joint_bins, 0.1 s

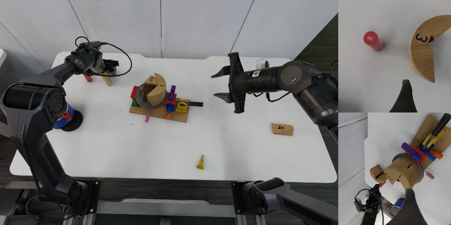R joints 15 71 -65 22 53 77, 300 -158 326, 45 48 -76, -79 -18 -58, 50. L joints -7 119 -87 24 38 -39, 504 299 147, 45 20 -87, 30 -95 -7, 61. Camera -12 3 765, 44 -2 -90, 0 -100 2

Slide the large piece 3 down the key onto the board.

128 128 128 128 128 128 130 129 129 127 128 127 129 154
